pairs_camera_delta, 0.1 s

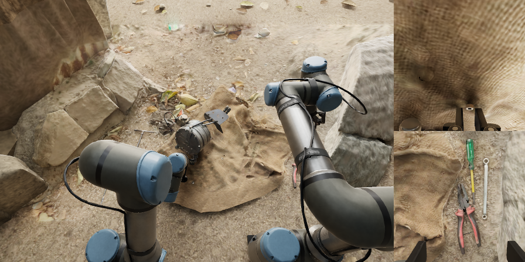R 453 -16 1000, 22 65 73, 92 12 -38, 87. L -75 152 1205, 1 11 99, -99 -11 2, 17. Camera 1110, -1 -55 -83

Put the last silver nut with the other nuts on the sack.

R: position x=+0 y=+0 z=+0 grip=+1 | L: position x=-1 y=+2 z=+2 rotation rx=-0.2 ry=+0.0 rz=+0.0 grip=+1
